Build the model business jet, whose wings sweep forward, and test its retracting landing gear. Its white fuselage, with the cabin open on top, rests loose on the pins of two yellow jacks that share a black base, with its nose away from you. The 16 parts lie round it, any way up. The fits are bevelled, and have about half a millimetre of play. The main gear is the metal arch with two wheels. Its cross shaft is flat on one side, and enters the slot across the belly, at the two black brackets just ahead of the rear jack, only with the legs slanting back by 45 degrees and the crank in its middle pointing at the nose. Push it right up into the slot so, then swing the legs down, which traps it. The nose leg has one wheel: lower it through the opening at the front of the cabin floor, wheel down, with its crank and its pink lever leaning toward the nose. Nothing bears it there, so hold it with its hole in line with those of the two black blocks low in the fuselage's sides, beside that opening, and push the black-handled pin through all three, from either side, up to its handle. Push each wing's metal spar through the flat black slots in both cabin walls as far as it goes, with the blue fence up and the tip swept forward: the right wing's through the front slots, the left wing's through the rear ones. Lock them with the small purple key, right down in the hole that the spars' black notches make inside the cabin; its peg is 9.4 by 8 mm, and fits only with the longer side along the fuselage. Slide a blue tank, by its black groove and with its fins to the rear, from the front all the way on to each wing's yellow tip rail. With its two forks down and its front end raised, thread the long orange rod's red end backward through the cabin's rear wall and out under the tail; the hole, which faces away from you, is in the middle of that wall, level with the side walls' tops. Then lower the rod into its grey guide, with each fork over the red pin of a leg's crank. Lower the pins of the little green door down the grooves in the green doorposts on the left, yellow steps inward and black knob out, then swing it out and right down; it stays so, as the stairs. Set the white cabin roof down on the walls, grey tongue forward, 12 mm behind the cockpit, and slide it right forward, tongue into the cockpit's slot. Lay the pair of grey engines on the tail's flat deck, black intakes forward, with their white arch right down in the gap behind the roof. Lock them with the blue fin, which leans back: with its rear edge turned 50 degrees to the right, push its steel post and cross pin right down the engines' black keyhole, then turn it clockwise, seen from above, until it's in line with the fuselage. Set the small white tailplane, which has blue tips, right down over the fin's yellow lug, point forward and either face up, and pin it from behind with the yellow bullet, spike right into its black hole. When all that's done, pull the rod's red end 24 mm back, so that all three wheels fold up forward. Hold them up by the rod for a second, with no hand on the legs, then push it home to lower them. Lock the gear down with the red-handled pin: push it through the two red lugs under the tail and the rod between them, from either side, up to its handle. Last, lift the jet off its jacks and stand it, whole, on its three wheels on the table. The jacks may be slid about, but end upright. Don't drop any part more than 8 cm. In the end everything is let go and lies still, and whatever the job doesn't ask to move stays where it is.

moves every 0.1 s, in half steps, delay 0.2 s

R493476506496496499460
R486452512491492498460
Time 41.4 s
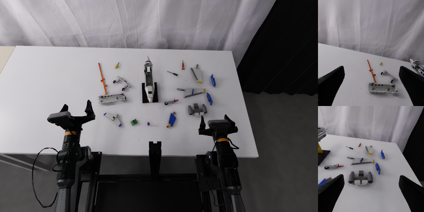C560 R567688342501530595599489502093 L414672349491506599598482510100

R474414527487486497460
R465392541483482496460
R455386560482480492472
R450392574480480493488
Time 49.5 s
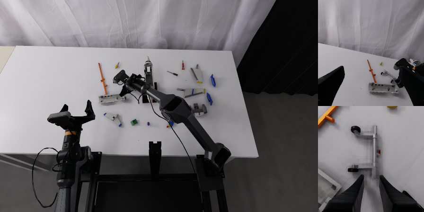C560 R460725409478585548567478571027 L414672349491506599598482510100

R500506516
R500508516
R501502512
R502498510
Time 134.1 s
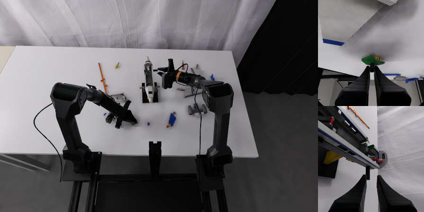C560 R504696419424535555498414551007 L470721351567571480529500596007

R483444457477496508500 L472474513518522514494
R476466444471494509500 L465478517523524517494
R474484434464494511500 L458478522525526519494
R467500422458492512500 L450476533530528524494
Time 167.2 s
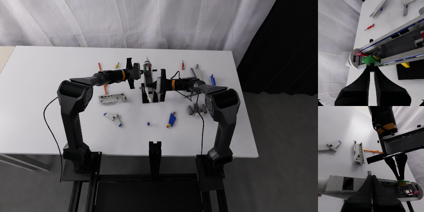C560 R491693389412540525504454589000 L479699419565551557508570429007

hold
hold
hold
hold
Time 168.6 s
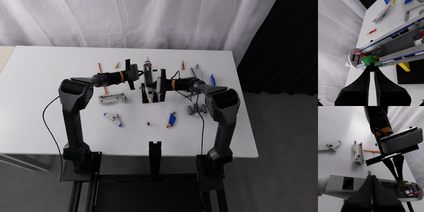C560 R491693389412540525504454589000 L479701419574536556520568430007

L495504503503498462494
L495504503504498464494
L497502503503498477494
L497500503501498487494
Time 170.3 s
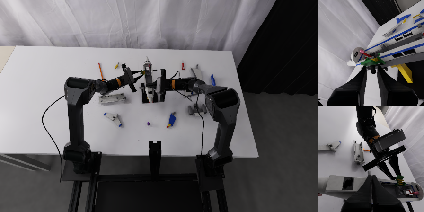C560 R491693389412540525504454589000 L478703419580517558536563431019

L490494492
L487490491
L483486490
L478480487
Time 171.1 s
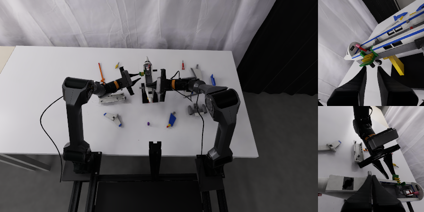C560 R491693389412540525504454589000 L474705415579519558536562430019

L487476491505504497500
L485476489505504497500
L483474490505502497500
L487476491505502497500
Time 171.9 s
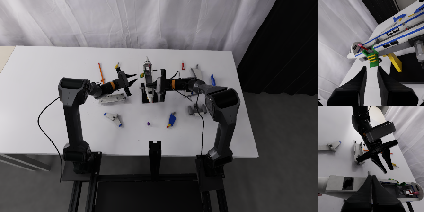C560 R491693389412540525504454589000 L471704413580519558536562430019

L498480499505502497500
L498484499
L498490500
hold
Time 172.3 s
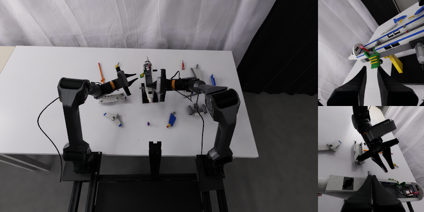C560 R491693389412540525504454589000 L471701413580517557536563431019

hold
R504490499
R508480498
R510472498
R512464499
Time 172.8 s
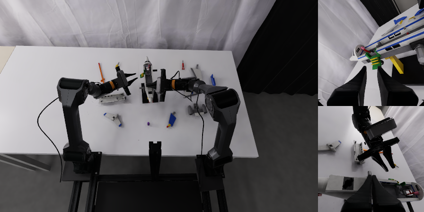C560 R491693388412541524503455589000 L471701413580516557536563431019

R508466500
R502466501
R499466502503500505500
R499466502504500507500
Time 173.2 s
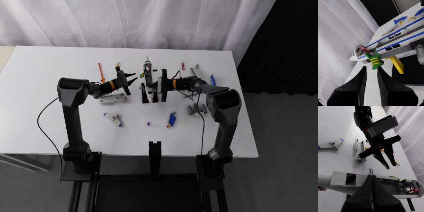C560 R493693388413543524502456590000 L471701413580516557536563431019

R499466502504500507500
R499466502504500507500
R497470503504500507500
R496478501501498506500
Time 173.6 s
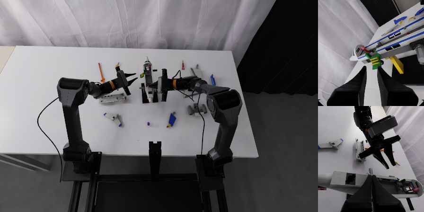C560 R493691388413543524503455589000 L471701413580516557536563431019

R496484499
R498490499
R498496499
hold
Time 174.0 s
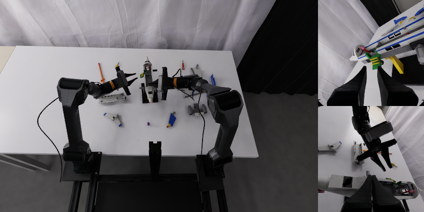C560 R493689388412541524503455589000 L471701413580516557536563431019

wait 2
R497494511497512511514
R493486520491522523506
R494486528489530529500
R499490531489534529500
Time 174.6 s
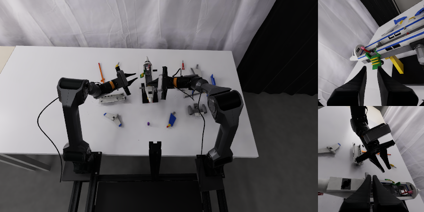C560 R492686391411534530514458590005 L471701413580516557536563431019

R506498534486536528505
R511506536486536526506
R520514540485538522506
R526522541484540520500
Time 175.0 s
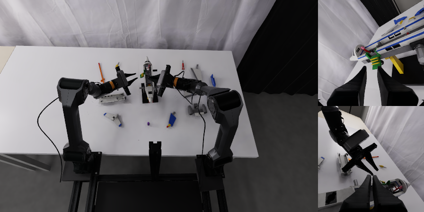C560 R493683396413522544535466587005 L471701413580516557536563431019

R534530539484540518505
R540536538483542516500
R545542534482542512505
R549546533480542513500
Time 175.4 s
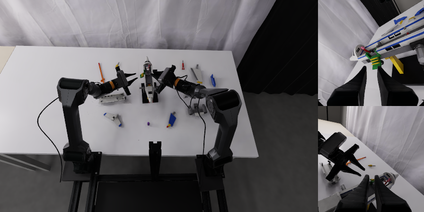C560 R499684403424515564561481577012 L471701413580516557536563431019

R556550530480544509505
R562558526479544507500
R566564519479544505500
R570568516478544503500
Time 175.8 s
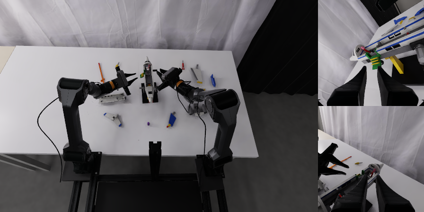C560 R508688409441515579579493560016 L471701413580516557536563431019

R574572509478544501505
R577574502477544499505
R577578494477542497500
R578578490476540495500
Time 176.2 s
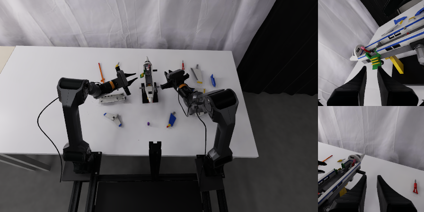C560 R519694411460519589591501541020 L471701413580516557536563431019

R553562489480528494500
R554560483480528494500
R558566478478530495500
R548562476480524494500
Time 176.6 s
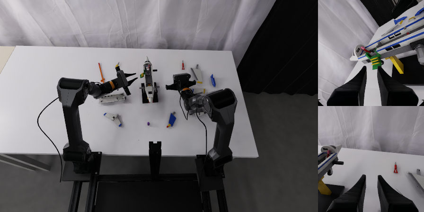C560 R531701410481527594598505519020 L471701413580516557536563431019

R555564472480526493500
R560566467478528493500
R550560467480522493500
R549558466480522493500
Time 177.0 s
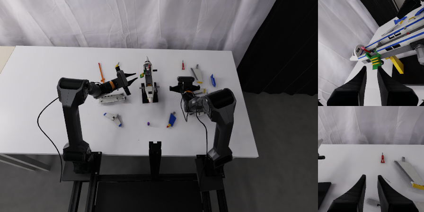C560 R541707407497534594600505501020 L471701413580516557536563431019

R545556465480520493500
R541554465480518493500
R535550467482516492500
R520542473484510494500
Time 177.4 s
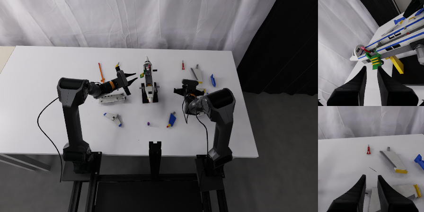C560 R548712404510540591599504488020 L471701413580516557536563431019

R515538476486506493500
R513536476486504493500
R513536476486504493500
R513536476486504493500
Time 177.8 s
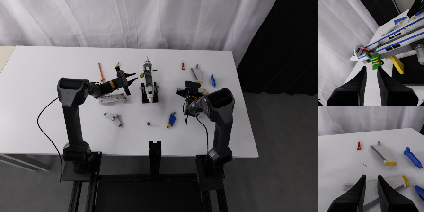C560 R551714402515542589598503481020 L471701413580516557536563431019

R513534476486504493500
R510534475486502493500
R508534475486502495500
R506532480488500495500
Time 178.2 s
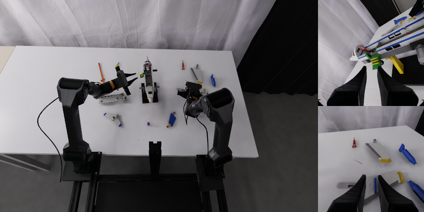C560 R554715400519544588597502478020 L471701413580516557536563431019

R500528484488498495500
R499526486490496494500
R497524486490496494500
R497524486491496496500
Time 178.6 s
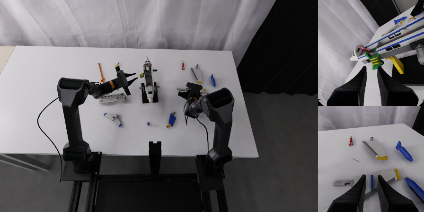C560 R555716399521545587597501476020 L471701413580516557536563431019

R497524486491496496500
R497520488491496496500
R498514492495498497500
R497506497
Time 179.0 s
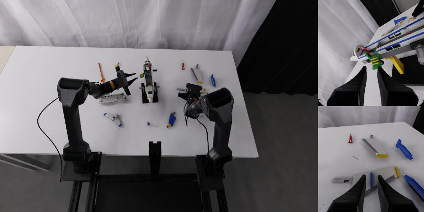C560 R555718398521547586597499477020 L471701413580516557536563431019

R500502500
hold
hold
hold
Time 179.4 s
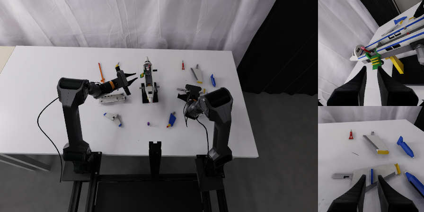C560 R554719397520548585597498478020 L471701413580516557536563431019

R502508510
R506516517
R506518523
R504504524
R501500522
R501500522
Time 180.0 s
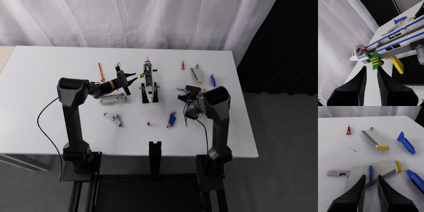C560 R555724398521550584597497477020 L471701413580516557536563431019

R504500524504498501500
R504500524
R502502524
R501502520
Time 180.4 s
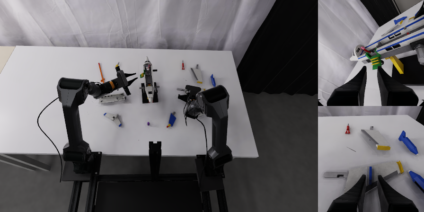C560 R556725400521550584597496478020 L471701413580516557536563431019

R500498516
R499492513
R499490513
R499490513
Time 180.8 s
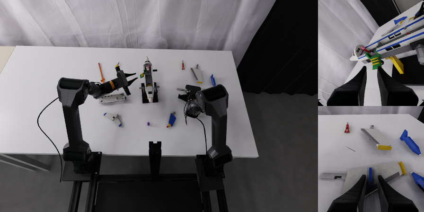C560 R556727401521551584598496478020 L471701413580516557536563431019

R498490511
R498492509
R499494506
R501498504
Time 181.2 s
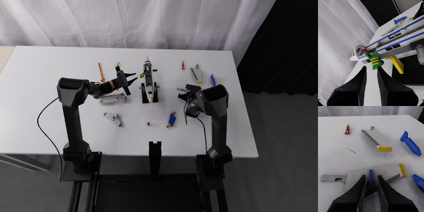C560 R556726402520549585598497478020 L471701413580516557536563431019

hold
hold
hold
R500500500500500500479
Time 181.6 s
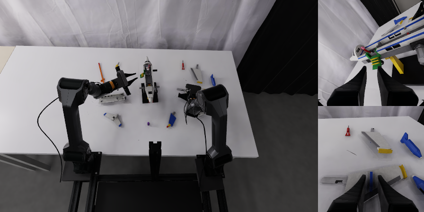C560 R556725403520549585598498478020 L471701413580516557536563431019

R500500500500500500479
R500500500500500500491
hold
hold
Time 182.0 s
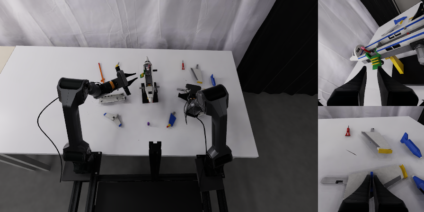C560 R556725403520549585598498478004 L471701413580516557536563431019

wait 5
R500480500 L506484492508500515500
R500460500 L513466487515498527500
R480436503500494500496 L520456479522498540500
R464422505498490500496 L526460471521498544500
R444426507497486503496 L524468472519498543500
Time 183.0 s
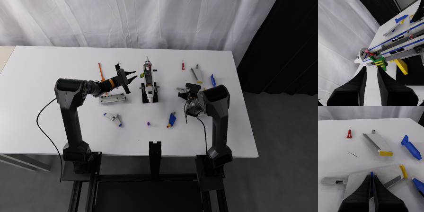C560 R555721403519548586598497480004 L472694412578519559530571437019

R431434511497480503496 L519474477516496539500
R429446511497480503496 L514482480514496534500
R426450510496478501496 L514482480514496534500
R422450510497478503496 L514480480514496534500
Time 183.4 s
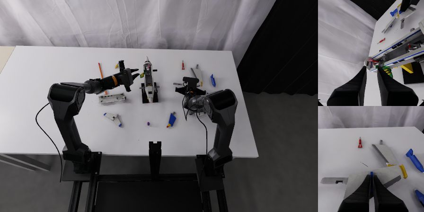C560 R547711406511549586599498488004 L476686408573528562514584447019

R424454510497478503496 L514482480512496532500
R430456509497480503496 L512482481511496530500
R435462505499482502496 L510486483511496528500
R445466503499484502496 L509488486508498527500
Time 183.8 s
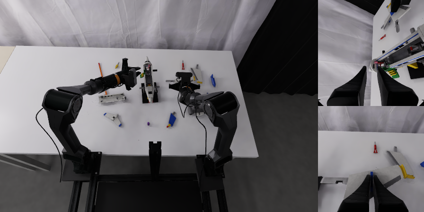C560 R536704408502551586600497500004 L478681406567533566500589455019

R453470503499488504496 L507490488508498523500
R465474500499490504496 L506494492506498517500
R468480497499494504496 L506492492506498517500
R470484497 L509490494508498517500
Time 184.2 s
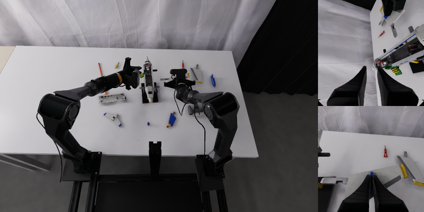C560 R529701409496551586600498507005 L480678404562538569489591460019

R470486495 L509486494508498517500
R472488494 L507486494508498515500
R474490496 L507486494506498515500
R474492496 L507488494506498515500
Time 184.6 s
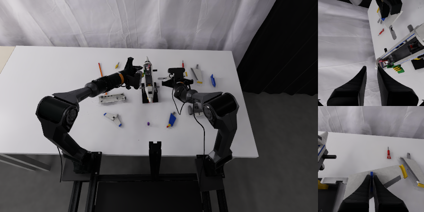C560 R526700409495551586600498507005 L481676403559539570483592463019

R479492497 L505490495505500511500
R485496497 L503498495504500509500
R489496498
R491498498 L504504499
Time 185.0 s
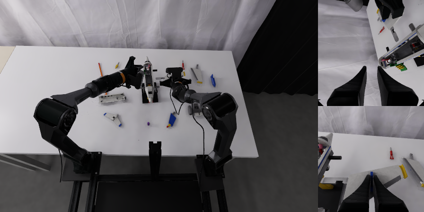C560 R524699409494551586600499508005 L481673402557540572479592466019

R493498498 L502504500
R493498498 L501504498
R493498498
R496498499
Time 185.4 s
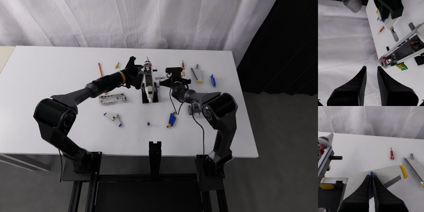C560 R523699409494551586600499508005 L482674402556540572477591466019

hold
hold
hold
R495498497
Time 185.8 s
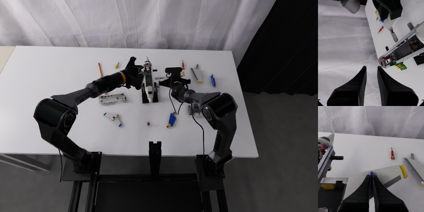C560 R523699409494551586600499508005 L482674402556541572477591466019

R491496496
R491496496
R495496497
R500496498
R500496500
R500496500
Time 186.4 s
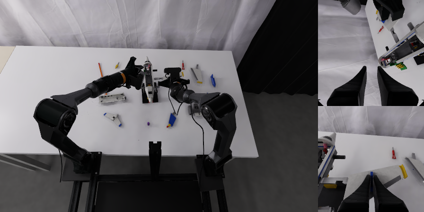C560 R522699408494552585600499508005 L482674402556541572477591466019

R500496500
R500496500
R500496500
R502496500
R500496500
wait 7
R498500500
R494500499
R490500500
R488500501
R492502502
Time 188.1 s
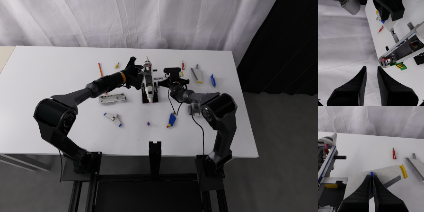C560 R520698408493551586600500508005 L482674402556541572477591466019

R497502503
R497504503
R497504503
R497504503
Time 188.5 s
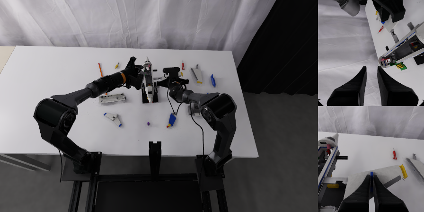C560 R520698408493551586600499508005 L482674402556541572477591466019

R497504503
R499504502
hold
hold
hold
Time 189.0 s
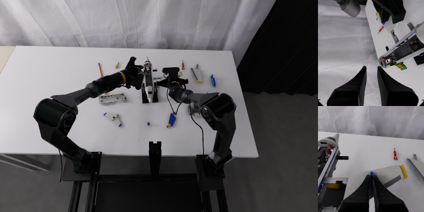C560 R520698408493551586600499508005 L482674402556541572477591466019

R496502499
R489500498
R485500499
R483500498
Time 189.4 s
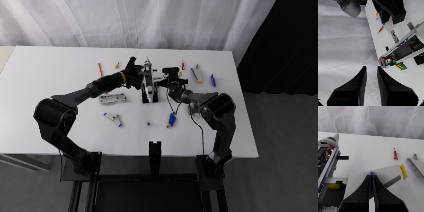C560 R519698408493551586600499508005 L482674402556541572477591466019

R483500498
R483500498
R483500498
R485500499
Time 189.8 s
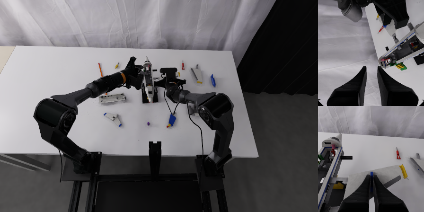C560 R516699408493551586600500508005 L482674402556541572477591466019

R485500499
R485500499
R489500498
R489500498
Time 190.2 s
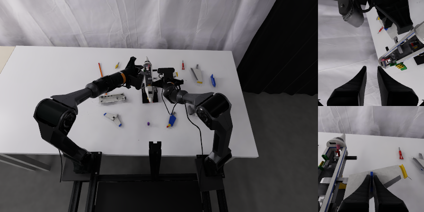C560 R512699408493551586600500508005 L482674402556541572477591466019

R489500498
R492500500
hold
hold
